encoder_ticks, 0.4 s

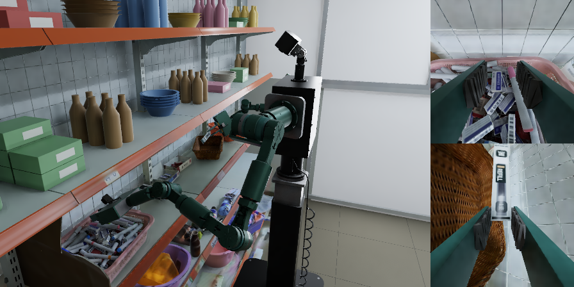R joints 116 -28 -111 -78 -61 -44 50, 545 -446 125, 57 72 -40, 51 6 86, 26. L joints 89 54 -93 -101 -11 46 -30, 537 629 142, 87 3 -50, 3 -100 -1, 36. Camera -225 1396 779, 35 -87 -34, -93 -37 0
3366,1734,781,1161,1350,1550,2617,26,3065,2661,992,900,1928,2568,1705,36

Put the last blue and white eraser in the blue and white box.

3366,1734,781,1161,1350,1550,2617,0,3066,2665,981,907,1934,2557,1703,34
